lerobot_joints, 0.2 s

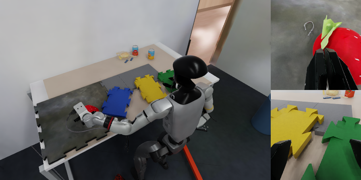R joints 2 -24 -10 -20 22 20 24, 318 -173 64, 92 36 -18, 36 -93 -2, 83. L joints -16 62 38 34 -23 44 -45, 291 470 95, 84 13 -53, 22 -97 12, 3. Camera -354 467 828, 63 -35 -69, -48 -88 0
{"right_j1.pos": 2.4, "right_j2.pos": -23.7, "right_j3.pos": -9.5, "right_j4.pos": -20.1, "right_j5.pos": 22.4, "right_j6.pos": 20.3, "right_j7.pos": 24.4, "right_grip.pos": 100, "left_j1.pos": -16.3, "left_j2.pos": 62.4, "left_j3.pos": 38.2, "left_j4.pos": 34.5, "left_j5.pos": -22.7, "left_j6.pos": 43.7, "left_j7.pos": -44.8, "left_grip.pos": 3}

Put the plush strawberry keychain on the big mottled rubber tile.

{"right_j1.pos": 2.4, "right_j2.pos": -23.7, "right_j3.pos": -9.5, "right_j4.pos": -20.1, "right_j5.pos": 22.4, "right_j6.pos": 20.3, "right_j7.pos": 24.4, "right_grip.pos": 100, "left_j1.pos": -17.4, "left_j2.pos": 62.0, "left_j3.pos": 36.0, "left_j4.pos": 42.0, "left_j5.pos": -20.2, "left_j6.pos": 37.6, "left_j7.pos": -44.1, "left_grip.pos": 0}
